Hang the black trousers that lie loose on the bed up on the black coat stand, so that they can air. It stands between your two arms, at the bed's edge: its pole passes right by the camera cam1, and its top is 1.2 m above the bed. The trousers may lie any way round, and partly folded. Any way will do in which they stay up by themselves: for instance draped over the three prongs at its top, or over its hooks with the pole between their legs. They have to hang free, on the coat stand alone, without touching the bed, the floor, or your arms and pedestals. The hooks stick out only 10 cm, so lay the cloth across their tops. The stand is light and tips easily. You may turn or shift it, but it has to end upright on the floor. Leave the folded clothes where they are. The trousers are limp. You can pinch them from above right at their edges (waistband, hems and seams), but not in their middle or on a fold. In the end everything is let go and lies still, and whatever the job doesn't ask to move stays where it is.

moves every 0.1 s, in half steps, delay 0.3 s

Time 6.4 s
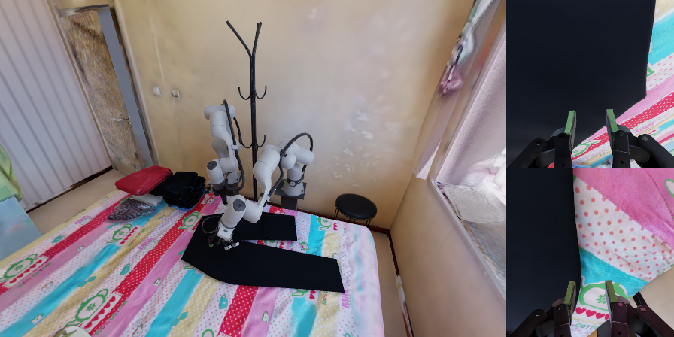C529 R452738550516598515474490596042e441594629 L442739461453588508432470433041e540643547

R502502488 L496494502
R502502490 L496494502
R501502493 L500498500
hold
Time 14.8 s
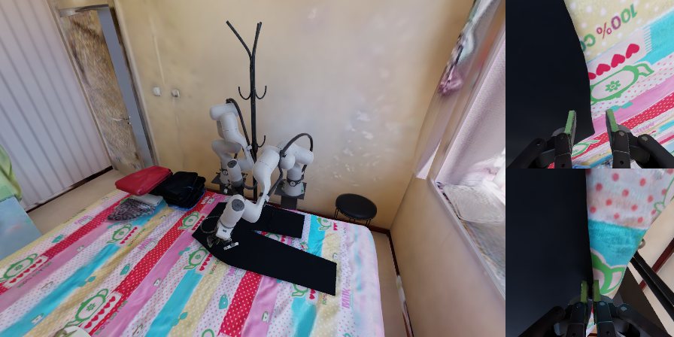C529 R481751575518598509500491600009e450594631 L442739461454589508432471433041e539644547

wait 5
L481524497498498501500
L468544496498496501500
L458558494
L462552492
L462550488
L467546484498494501500
L470542480500492500500
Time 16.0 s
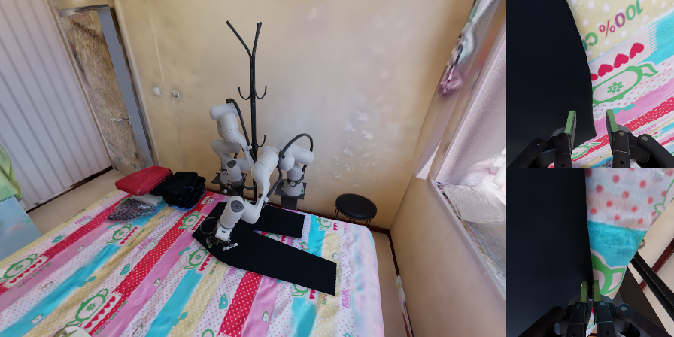C529 R480751575518598509500491600009e450594631 L440743462454589508431471433041e538646547

L472538481499492498500
L475536482497494499500
L478532483
L480532485
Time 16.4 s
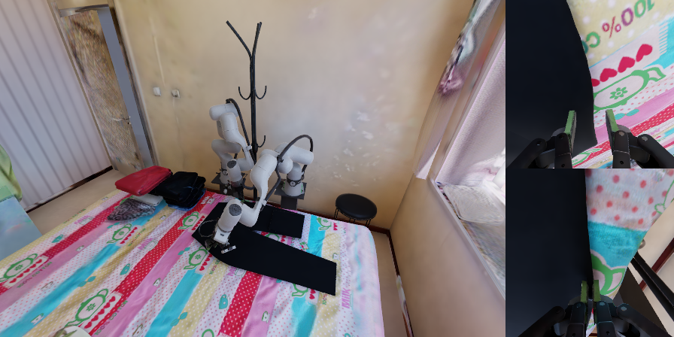C529 R480752575518598509500490600009e450594631 L437748463454588508432471433041e536651546

L481530486
L483532486
L484530487
L484530487
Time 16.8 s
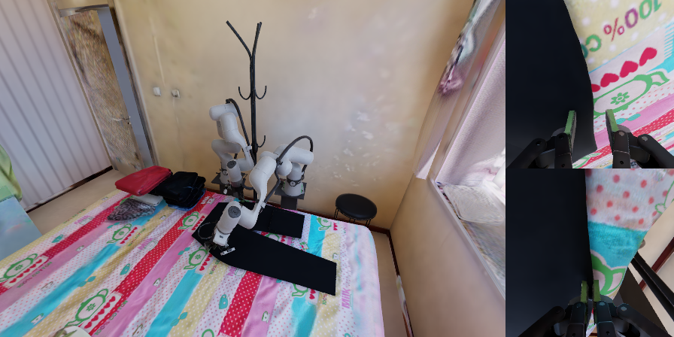C529 R480752574518598510500490600009e450594630 L436751462454588508432471433041e535654546

L484530489
L484528489499496498460
L487528490499496498460
L487528490499496498461
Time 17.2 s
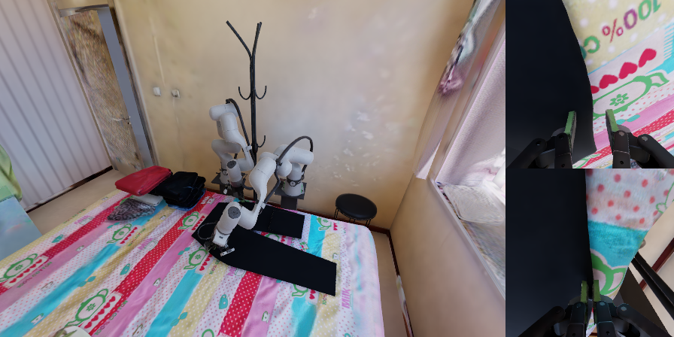C529 R480752574519598509500490600009e450594630 L436752462454588508432470433041e535655546

L488530492499496498471
L490526491499496498481
R500502504 L490524491499496498490
R501502506 L490520491499496498490
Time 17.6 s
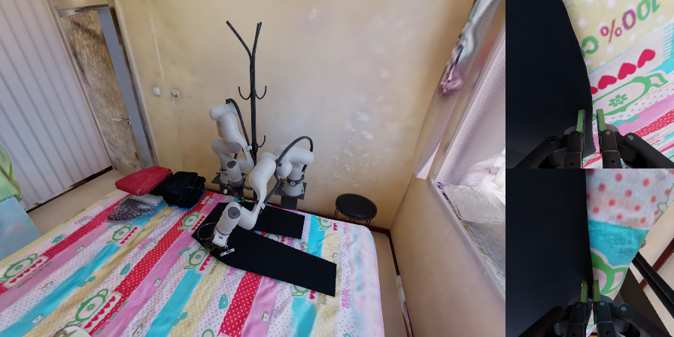C529 R480751574519598509500491600009e450594630 L435752462454588508433470432014e535656546

R501502506 L490520491499496498490
R501502506 L490520491
R501502506 L490518491
R501502506 L490518491
R500502504 L490518491
R500502504 L492518491
R500502504 L492518491
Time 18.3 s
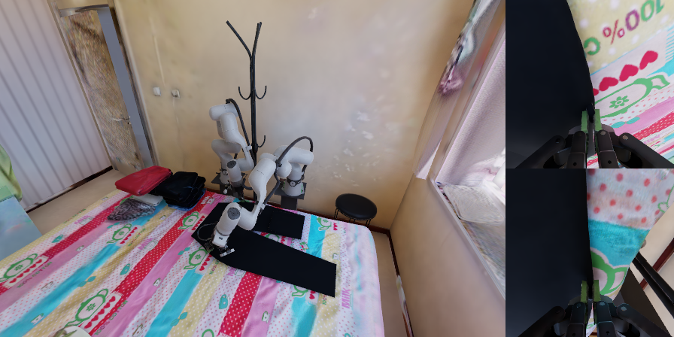C529 R480751574519598509500491600009e450594630 L435753462454588508433471432009e535657546

R500502504 L490518491
R500502504 L492518492
R500502504 L492518491
R500502504 L492518492
R500502504 L492518491
R500502504 L492518492
R500502504 L492518492
R500502504 L492518492
R500502504 L492518491
R500500504 L492518491
R500500504 L492518491
R482476493503492503491 L503484477500492500490
R462450483506486504491 L514450461500486500490
R440416478506478508491 L527416447503478503490
R425388473503474512491 L539384433507472506490
R415362480498468516491 L550356435511468510490
R409346487493464520491 L561340443514464513490
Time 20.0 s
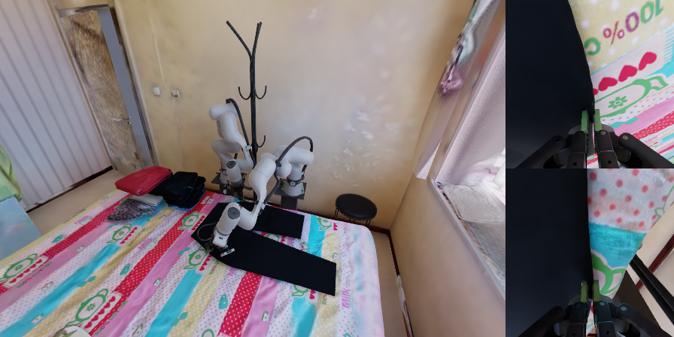C529 R478750574518598512496488599009e450593632 L435751460454588507435471430009e535656546

R406338499491462524491 L568334460518464516490
R431376506491472519491 L552376480514474512490
R432376514491472519491 L554378490514474513490
R429372517489470520491 L557374502516474517490
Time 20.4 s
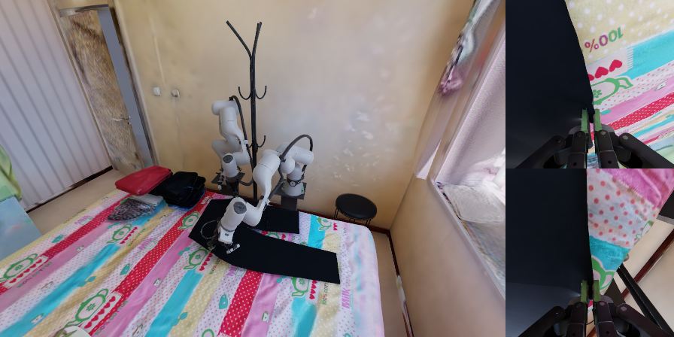C529 R466731570507599516480486597009e454591649 L443732451448585504449473418009e540646545

R417356520488464523491 L567358504520470522490
R415340521482460525491 L578342510519470524490
R420332521481458526491 L584334518520470526490
R447372518484470518491 L567378519514478518490
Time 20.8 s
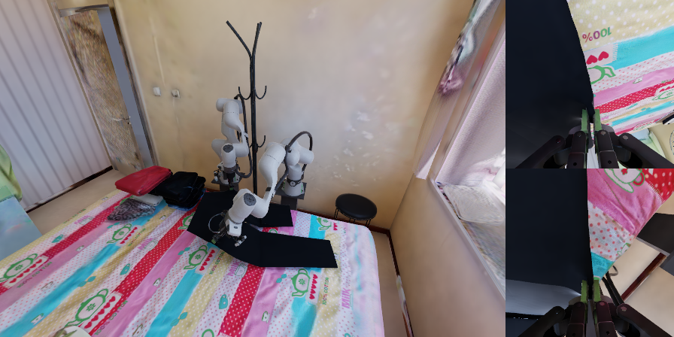C529 R458718571496599513470487594009e458592665 L448717450443582503460476412009e546635547

R450372521482470519491 L566382528513480520490
R448370520480466519491 L565378531512480523490
R439354520477462523491 L572362536513478529490
R438342518475458522491 L581346541512478532490
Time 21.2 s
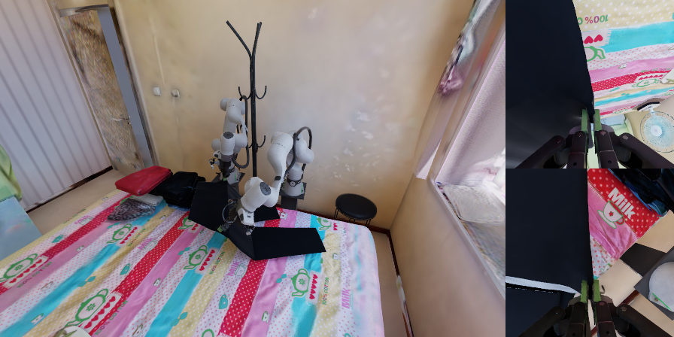C529 R447699573483598505455488589009e463597683 L458697451434575503474480405009e556621552

R443336518473456523491 L583338547508480534490
R463374516478466516491 L564378538504486524490
R465372515478466516491 L561378541502486525490
R462366512477464518491 L560374544501486528490
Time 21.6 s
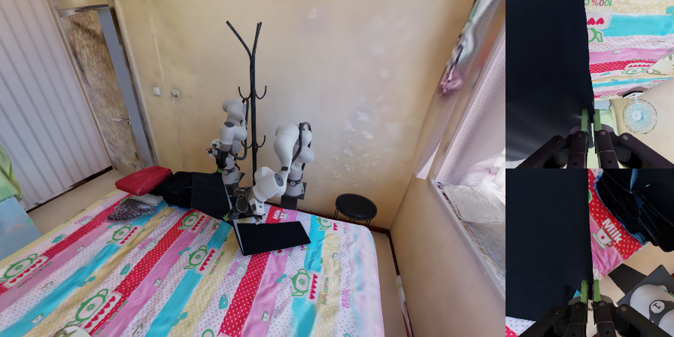C529 R438682574472596494442488581009e465604697 L466681455424566500487485402009e563610560

R453350507474458520491 L566358548500486535490
R457334506472456521491 L572342552498486536490
R472370506478466514491 L557376541497490528490
R474368505477464517491 L558374543494490527490
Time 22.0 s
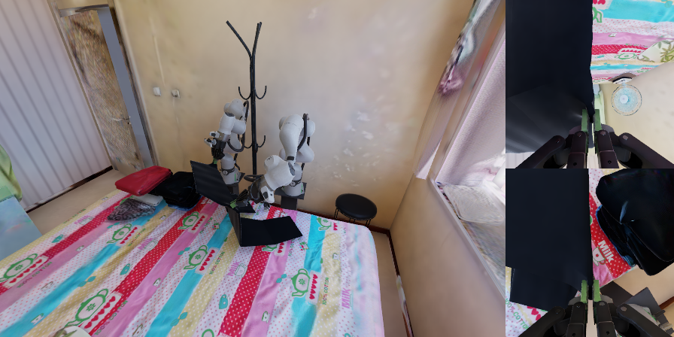C529 R431665576464591479430489571009e465614709 L475662461416555496497488401009e570600573

R470360502476462519491 L557368545491490530490
R466340497473458523491 L563350549490488537490
R466324493469454524491 L569334553486488539490
R478364494475464517491 L552370541488492529490
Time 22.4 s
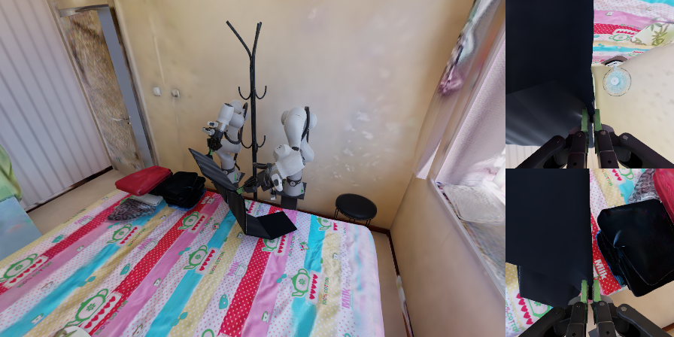C529 R426649577460585465421488560009e463620716 L483646467411544491504489401009e575594586

R480362493475464517491 L553366542487492530490
R478354490472462521491 L552358545483492531490
R475332487467458525491 L558338549481492537490
R481364491474466520491 L545368539482496529490
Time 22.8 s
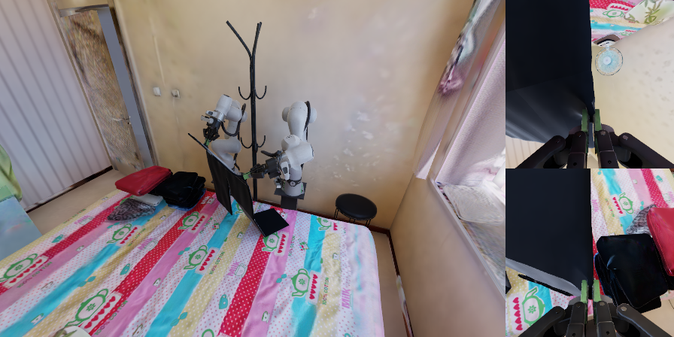C529 R422632577460577451414486549009e460625721 L491629474406531485511488401009e577591600

R484358494474466520491 L546362546480496528490
R483348492473464523491 L547354547477496532490
R483326490467460525491 L551334552474496535490
R487360495474468520491 L539364544477498527490
